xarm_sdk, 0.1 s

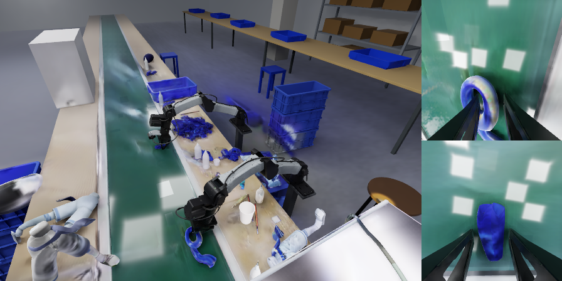R 583 -293 9, 29 0 -96, 2 -100 0, 57. L 575 389 18, 30 -10 -95, -95 -1 -30, 39. Camera 727 929 878, -30 -76 -57, -93 37 -1
right.set_servo_cartesian([583.5, -293.0, 8.8, 179.8, -16.7, 1.4])
right.set_gripper_position(490)
left.set_servo_cartesian([574.5, 388.9, 18.0, -162.2, -5.8, -91.1])
left.set_gripper_position(335)

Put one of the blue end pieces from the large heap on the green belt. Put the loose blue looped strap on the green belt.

right.set_servo_cartesian([584.5, -294.9, 16.5, 179.7, -17.3, 1.3])
right.set_gripper_position(501)
left.set_servo_cartesian([575.7, 393.3, 22.4, -162.0, -4.3, -91.2])
left.set_gripper_position(343)
